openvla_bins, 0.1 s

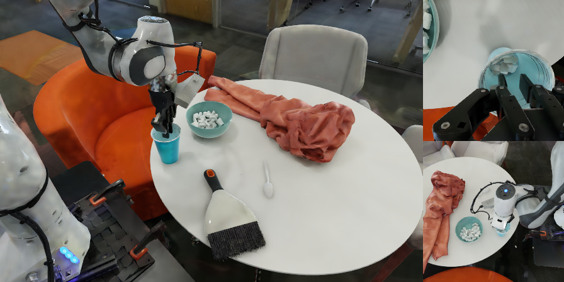R -138 -28 909, 1 75 66, -31 63 -72, 24. Camera 701, -1 -74 -67

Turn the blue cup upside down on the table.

122 126 127 126 132 116 189
